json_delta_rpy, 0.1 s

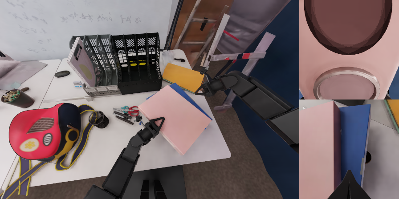R 530 -242 208, 13 52 -85, 62 -71 -34, 0. L 388 -45 158, 66 -75 -4, 4 -2 100, 41. Base. Camera 218 25 673, 50 -1 -87, 0 -100 1

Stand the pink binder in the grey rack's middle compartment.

{"left": {"position": {"x": -5.5, "y": 5.3, "z": 9.4}, "rotation": {"roll": 1.4, "pitch": 0.6, "yaw": 0.1}, "grip": 0.00}}
